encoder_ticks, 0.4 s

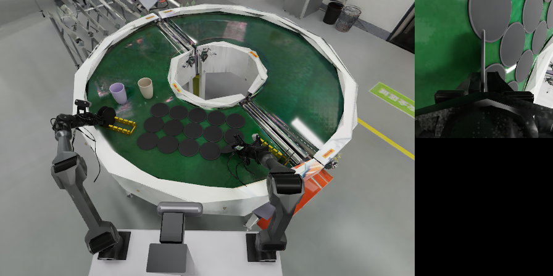R joints 0 108 -56 77 24 -11, 431 -209 74, 58 40 -72, 58 41 70, 8. L joints 29 139 -121 -45 53 63, 572 478 117, 70 -27 -66, 28 96 -10, 17. Camera -147 -47 1011, 56 -2 -83, 1 -100 3
2049,3279,1408,2927,2318,1925,8,2377,3633,672,1532,2653,2760,17

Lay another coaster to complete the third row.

2051,3281,1408,2919,2318,1936,19,2376,3638,671,1540,2652,2761,16
